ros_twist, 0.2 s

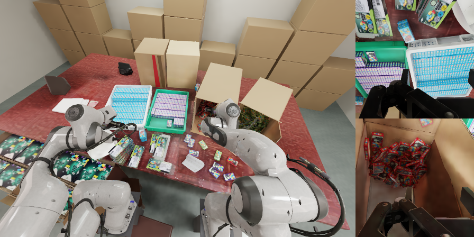R 574 -256 360, 67 6 -74, 1 100 10, 74. L 353 360 394, 47 2 -88, 2 100 3, 88. Camera -114 -45 1078, 64 4 -77, 9 -100 2

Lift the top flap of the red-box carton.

right_twist: {linear: {x: 0.116, y: -0.030, z: 0.039}, angular: {x: -0.06, y: -0.03, z: -0.04}}
right_gripper: {position: 0.074}
left_twist: {linear: {x: 0.000, y: 0.000, z: 0.000}, angular: {x: 0.00, y: 0.00, z: 0.00}}
left_gripper: {position: 0.088}
